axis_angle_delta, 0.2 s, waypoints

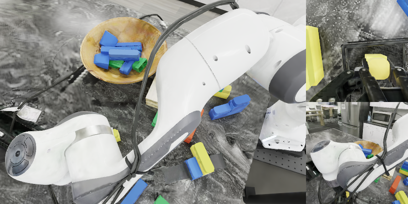R 556 396 35, -17 -10 -98, -50 86 -1, 31. Camera 385 428 697, 13 -43 -89, -95 -31 1

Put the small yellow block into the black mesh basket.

position: 0.3 0.9 0.2; rotation: 0.50 -0.52 0.70 2.9; gripper: 0.5
